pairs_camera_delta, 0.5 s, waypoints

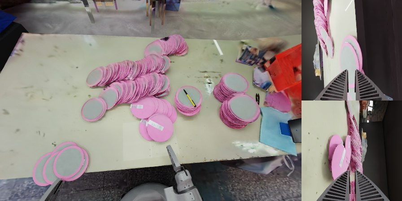R 96 249 621, -31 -74 60, -4 -61 -79, 12. L -462 413 603, 5 -57 82, -6 82 57, 17. Base. Camera 777, 2 -45 -89

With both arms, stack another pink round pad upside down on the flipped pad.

R: position x=+0 y=+0 z=+0 rotation rx=-0.1 ry=-0.1 rz=+0.0 grip=+1 | L: position x=+10 y=-6 z=-33 rotation rx=-2.9 ry=+0.6 rz=-0.5 grip=+1 | base forward=+0 left=+0 turn_left=+0.0
